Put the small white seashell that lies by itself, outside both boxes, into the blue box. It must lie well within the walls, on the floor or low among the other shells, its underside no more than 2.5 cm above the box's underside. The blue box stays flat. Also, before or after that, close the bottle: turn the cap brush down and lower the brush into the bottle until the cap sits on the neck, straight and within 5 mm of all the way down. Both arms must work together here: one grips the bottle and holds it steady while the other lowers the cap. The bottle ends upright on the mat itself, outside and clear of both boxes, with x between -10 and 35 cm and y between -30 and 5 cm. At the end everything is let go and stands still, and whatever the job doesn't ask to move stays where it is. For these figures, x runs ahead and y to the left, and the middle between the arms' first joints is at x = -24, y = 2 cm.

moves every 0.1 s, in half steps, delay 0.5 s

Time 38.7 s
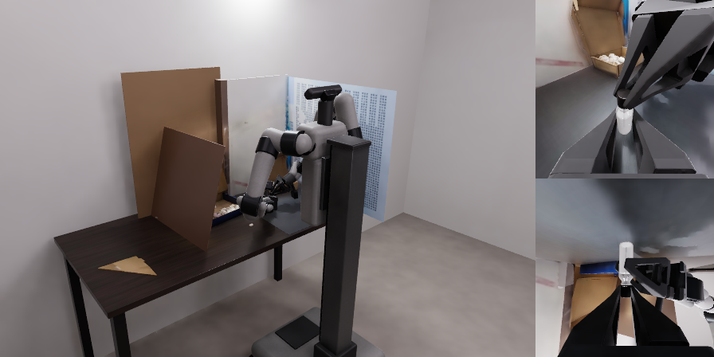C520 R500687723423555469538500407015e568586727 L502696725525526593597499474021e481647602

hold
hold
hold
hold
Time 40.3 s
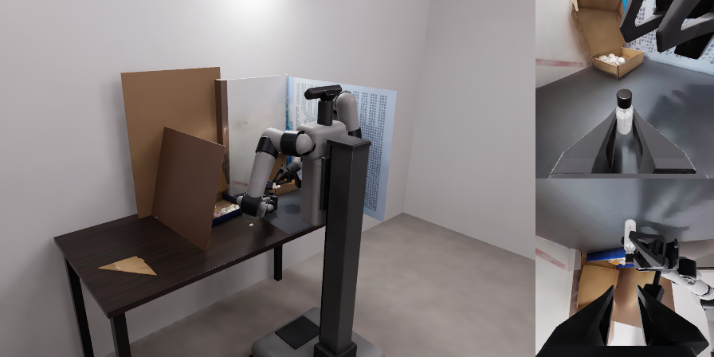C520 R505673726422556470537501407034e576574726 L502696726525526593597499474021e481647602

R501502496
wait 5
L500500500500500500521
L500500500500500500521
L500500500500500500514
hold
hold
hold
hold
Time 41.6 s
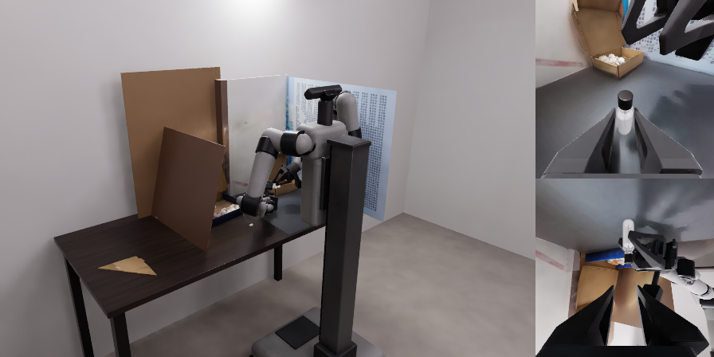C520 R505673726423556470537501407034e575574726 L502696726525526593597499474039e481647602

L496492489
L492484478
L488474464
L486470454
L488470448
L488472448
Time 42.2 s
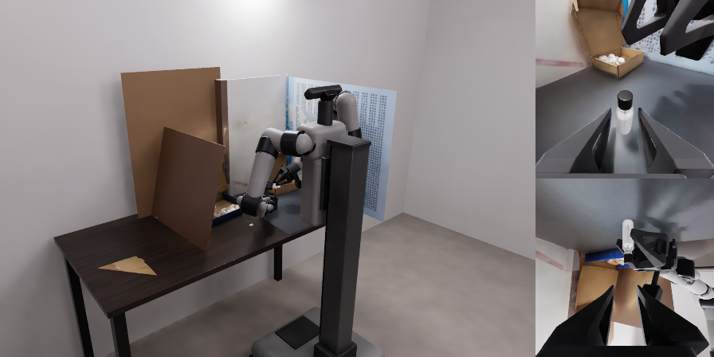C520 R505673725423556469537500407034e575574726 L502695725526526593597499474041e480646601

L493484468
L497496487
hold
L504498498
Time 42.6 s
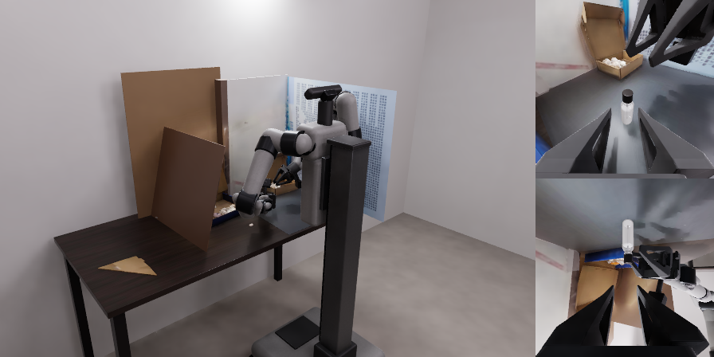C520 R505673725423556469537500407034e575574726 L499689718525526593597500474041e476641595

L503500500
hold
hold
L506496500502504501500e498498499
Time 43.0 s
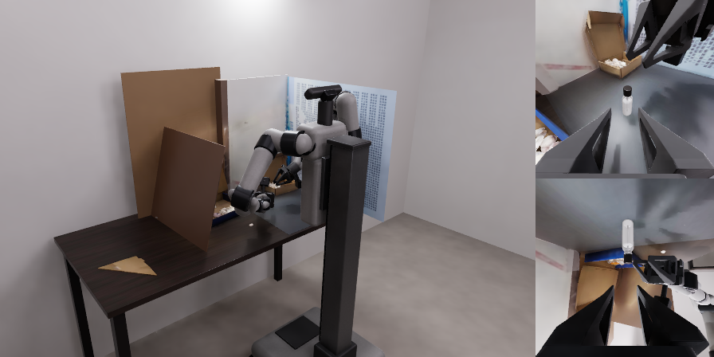C520 R505673725423556469537500407034e575574726 L498687714525526593597500474041e474636592

L513494497500510506500e496496499
L526492493501518511500e494492498
L542488488503530518500e491488498
L550490482502538525500e487484497
L552494476501544530500e485480496
L554498467499548533500e484478497
L550506456496552539500e483474496
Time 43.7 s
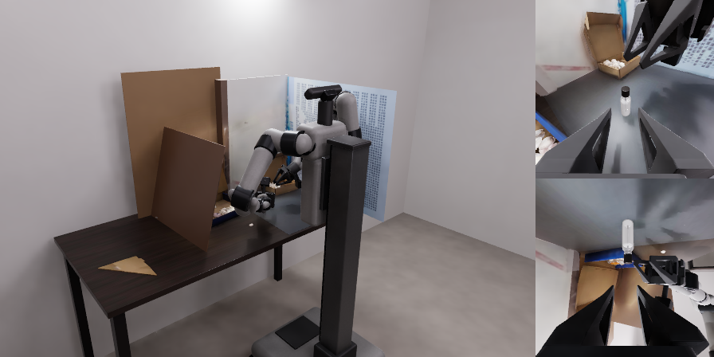C520 R505673725423556469537500407034e575574726 L500686713529526592595503470041e473636592

L545514446494554545500e481470495
L535524440491554548500e481470495
L518530435489554551500e482468493
L500536432486552557500e482466493
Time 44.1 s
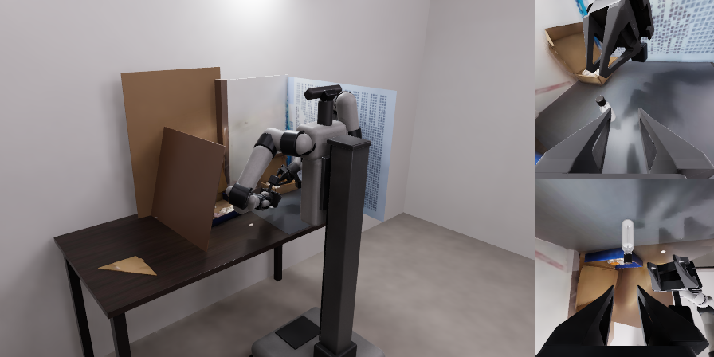C520 R505673725423556469537500407034e575574726 L511684709549532581580521444041e471633591

L481538432484548560500e484464494
L464536434482544558500e484464494
L444530440483538561500e484464494
L430524444481534563500e487464494
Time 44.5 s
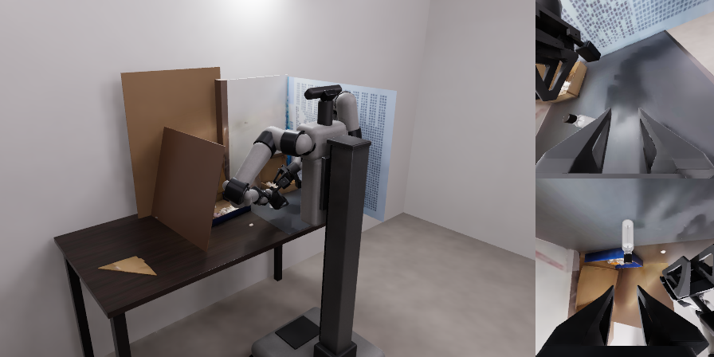C520 R505673725423556469537500407034e575574726 L519688697562554557542539418041e468627590

L423514451481528560500e488466495
L414504459482522558500e490468494
L411494467485518555500e490468494
L415486473489514551500e492470494
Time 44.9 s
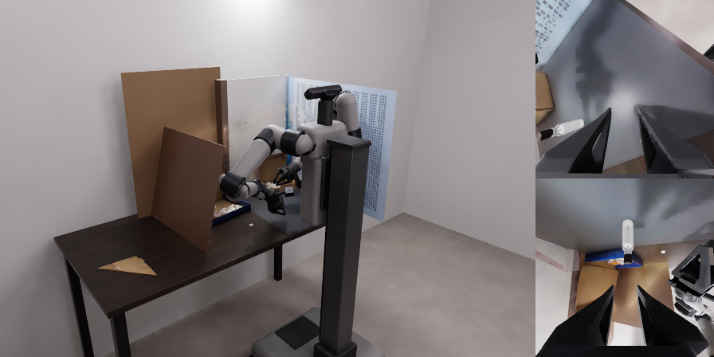C520 R505673725423556469537500407034e575574726 L513696684546583532497538407041e465621589

L421480478490510546500e494474495
L432478482491506539500e495478496
L443478486491504532500e495482496
L457482490493502523500e497486497
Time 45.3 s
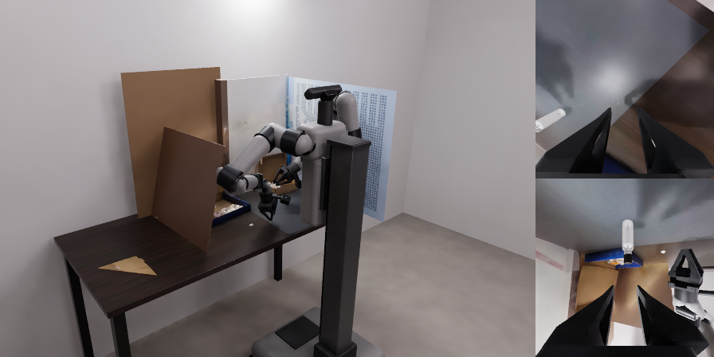C520 R505673725423556469537500407034e575574726 L497697676513598516469520407041e463615588

L474486494496500515500e498490499
L485494496498500509500e498494499
L494496498
L495498496
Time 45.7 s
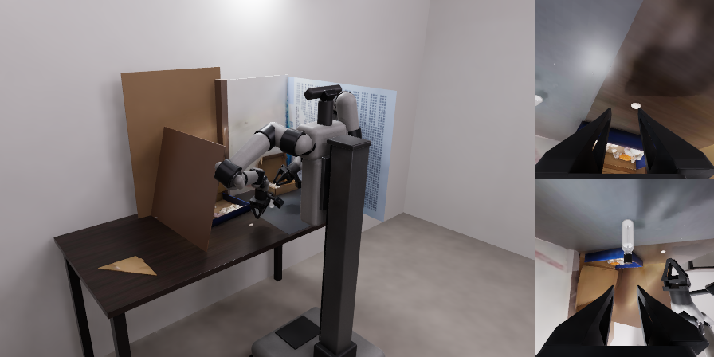C520 R505673725423556469537500407034e575574726 L483693673485598510459504409041e462611587

L494498498
L494498498
L496498499
L494498498
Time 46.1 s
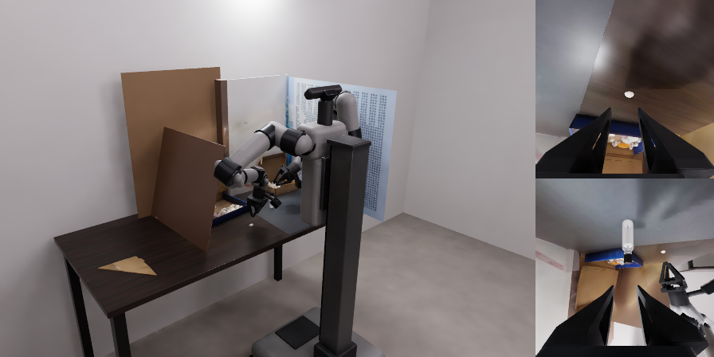C520 R505673725423556469537500407034e575574726 L481692672481598510459501409041e461609587

L496498499
L496498499
L496498499
L496498499
L496498499
L496498499
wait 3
L497504497
L494508498
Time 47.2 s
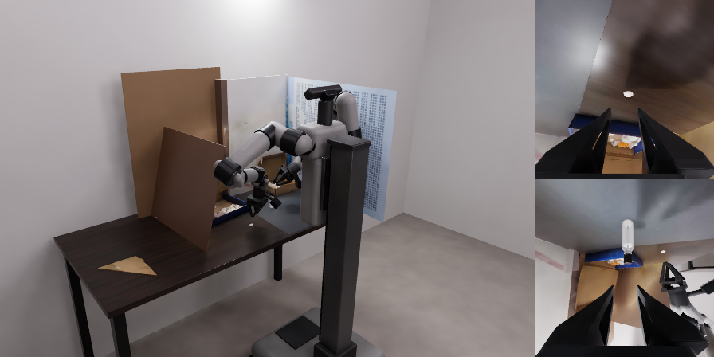C520 R505673725423556469537500407034e575574726 L481692672481598509459501409041e461609587

L494514498
L493516496e494484513
L494514500e493480515
L489506509
L490506515506498500500
L498512506
L496514505e495492512
L498514506e494490516
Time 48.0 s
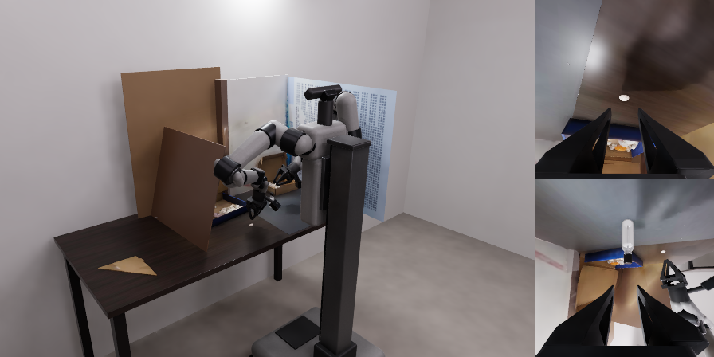C520 R505673725423556469537500407034e575574726 L481696669481598506459497409041e461608588

L496510507
L495508512
L499512510
L500514506
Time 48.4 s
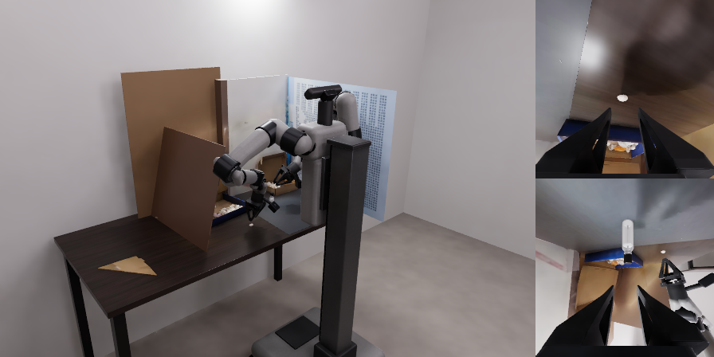C520 R505673725423556469537500407034e575574726 L478697670480598508460499408041e460607589

L502514507e497498513
L502516507e497498516
L499510510
L500506513
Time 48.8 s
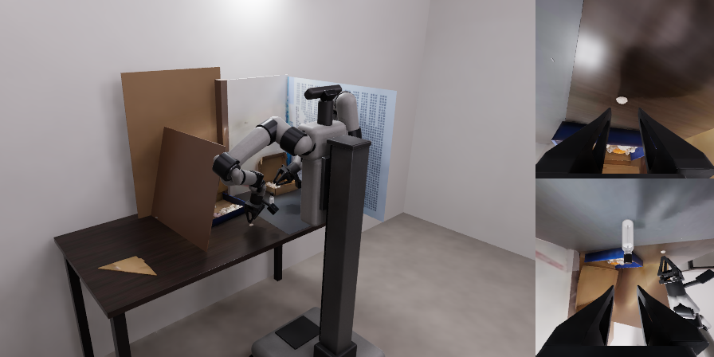C520 R505673725423556469537500407034e575574726 L477699670479598508460499408041e460606591

L499508510
L499510507
L502508507
L502508507
